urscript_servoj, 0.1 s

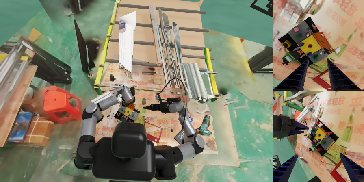R joints -28 -57 16 -103 -95 69 -73, 386 -144 226, 22 70 -68, 20 -71 -67, 102. L joints -76 25 -56 -72 66 89 0, 427 17 166, 8 -3 -100, 51 -86 7, 46. Camera 10 -49 1379, 42 1 -91, 5 -100 1
servoj([-0.4852, -0.9939, 0.2732, -1.7917, -1.6636, 1.2016, -1.2821]) # right
rq_move(2) # right
servoj([-1.3200, 0.4418, -0.9773, -1.2564, 1.1463, 1.5549, 0.0067]) # left
rq_move(141) # left

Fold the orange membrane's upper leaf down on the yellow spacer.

rq_move(1) # right
servoj([-1.3089, 0.4336, -0.9262, -1.2554, 1.1102, 1.5603, -0.3162]) # left
rq_move(212) # left
